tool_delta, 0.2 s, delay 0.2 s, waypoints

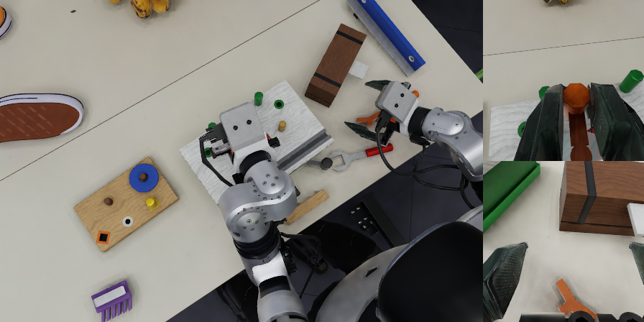R 233 716 295, -69 54 49, 48 -16 86, 82. L -14 621 226, -35 51 79, 91 -1 41, 18. Camera 771, 1 97 25, 100 -1 0

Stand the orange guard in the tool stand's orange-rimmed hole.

R500500500 L498492494499501501482
